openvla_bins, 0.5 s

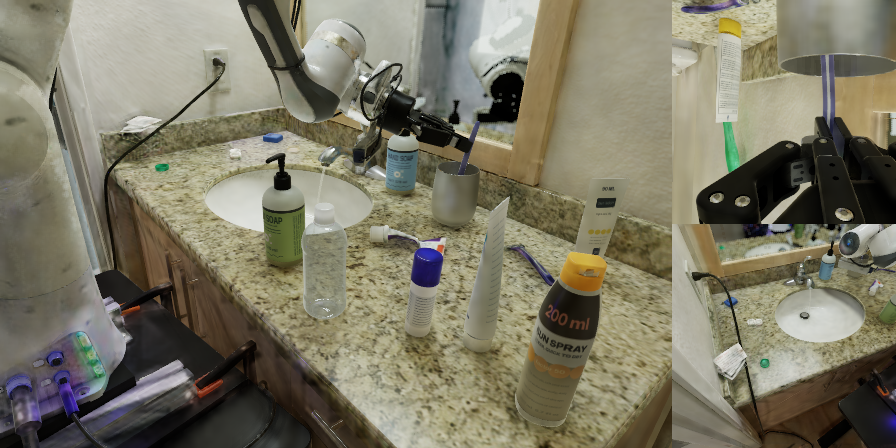R 234 -145 830, 89 45 -12, 31 -39 87, 9. Camera 400, 1 -89 -45

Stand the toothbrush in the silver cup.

128 128 128 128 127 129 116
